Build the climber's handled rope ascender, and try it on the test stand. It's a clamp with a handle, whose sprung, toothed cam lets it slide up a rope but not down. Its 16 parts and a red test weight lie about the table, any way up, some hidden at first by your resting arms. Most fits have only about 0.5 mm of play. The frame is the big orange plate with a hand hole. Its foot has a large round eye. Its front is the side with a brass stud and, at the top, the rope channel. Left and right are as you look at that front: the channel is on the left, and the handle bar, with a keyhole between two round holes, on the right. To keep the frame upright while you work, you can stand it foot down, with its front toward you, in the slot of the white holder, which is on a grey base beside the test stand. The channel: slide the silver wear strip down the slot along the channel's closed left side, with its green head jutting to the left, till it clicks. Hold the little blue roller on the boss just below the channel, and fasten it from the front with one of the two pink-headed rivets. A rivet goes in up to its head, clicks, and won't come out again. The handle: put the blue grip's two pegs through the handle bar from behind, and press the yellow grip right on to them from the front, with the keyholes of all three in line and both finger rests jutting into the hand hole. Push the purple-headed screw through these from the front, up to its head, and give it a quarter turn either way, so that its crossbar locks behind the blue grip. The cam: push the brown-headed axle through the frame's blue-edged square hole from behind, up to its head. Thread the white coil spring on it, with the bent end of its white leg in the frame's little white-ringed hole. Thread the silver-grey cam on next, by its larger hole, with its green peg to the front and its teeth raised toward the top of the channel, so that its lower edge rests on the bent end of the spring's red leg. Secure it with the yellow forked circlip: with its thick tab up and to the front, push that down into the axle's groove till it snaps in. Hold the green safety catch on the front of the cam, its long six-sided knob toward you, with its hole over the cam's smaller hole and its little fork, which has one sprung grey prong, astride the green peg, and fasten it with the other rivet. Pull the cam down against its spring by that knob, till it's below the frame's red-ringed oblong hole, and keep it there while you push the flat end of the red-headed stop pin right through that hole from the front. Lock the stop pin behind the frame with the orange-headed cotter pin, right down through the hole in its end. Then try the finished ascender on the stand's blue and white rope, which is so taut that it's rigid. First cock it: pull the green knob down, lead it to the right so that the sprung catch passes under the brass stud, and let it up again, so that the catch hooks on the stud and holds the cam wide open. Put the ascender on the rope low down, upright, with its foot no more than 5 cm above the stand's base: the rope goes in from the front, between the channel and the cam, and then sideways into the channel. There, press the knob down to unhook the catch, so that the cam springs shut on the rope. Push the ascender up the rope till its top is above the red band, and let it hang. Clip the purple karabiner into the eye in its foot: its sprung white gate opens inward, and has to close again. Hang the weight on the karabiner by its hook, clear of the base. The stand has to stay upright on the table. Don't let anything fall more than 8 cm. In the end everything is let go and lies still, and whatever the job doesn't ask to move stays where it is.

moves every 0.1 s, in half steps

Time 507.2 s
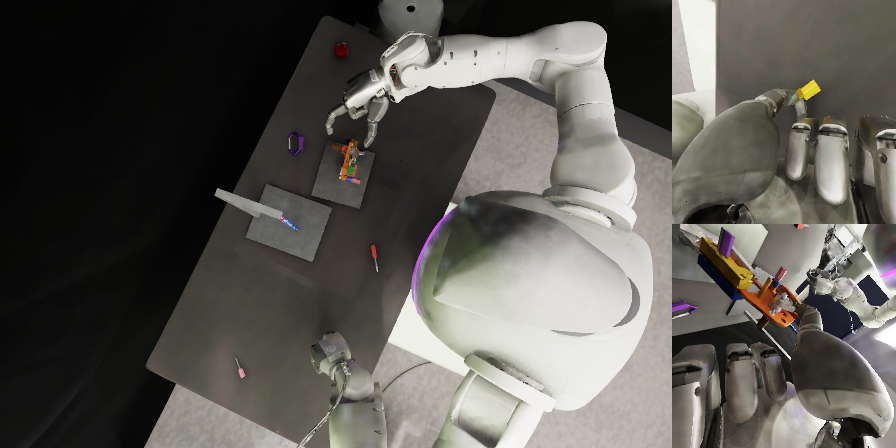C584 R512727335475564428591490460083e624680357 L501758196492596475431513571001e515635153

L484504498495480493500e490502513
L486504500495478493500e490504513
L488506502495476491500e488504513
L489506505495474489500e488504515
L491504507496472487500e488504517
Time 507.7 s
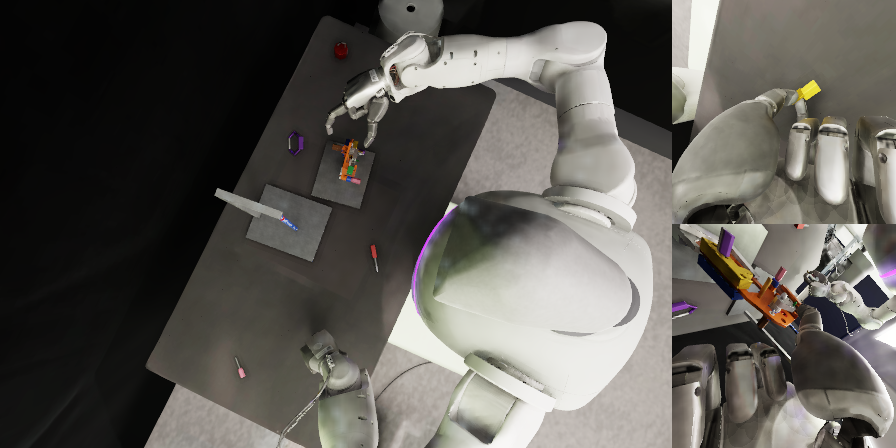C584 R512727335475564428591490460083e624680357 L497759197508595470418523552001e512636156

L494504511496472487500e488506517
L500504518496472485500e485508518
L503504521498472484500e485508518
L507504525498472482500e485508518
L512502532499470480500e485510518
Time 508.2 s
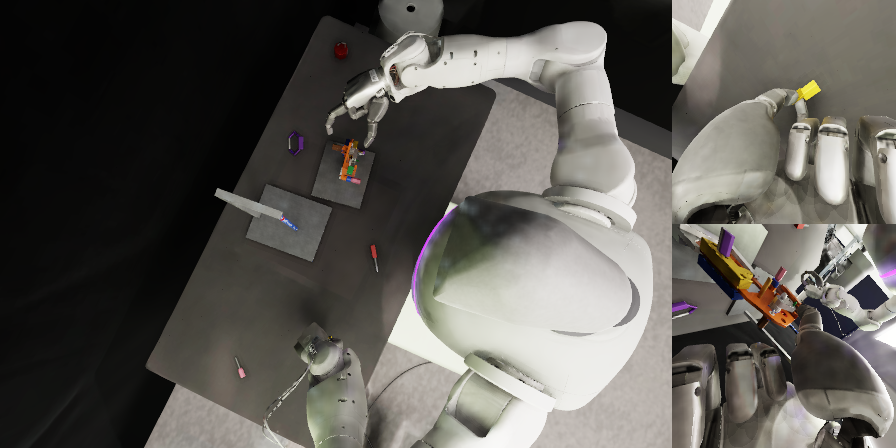C584 R512727335475564428591490460083e624680357 L497760203531591473411538527001e508637161

L515500538501470478500e485510520
L518500545503470478500e485510520
L525498552503470476500e487512521
L529494556504470472500e487514521
L530490560506470471500e487514519
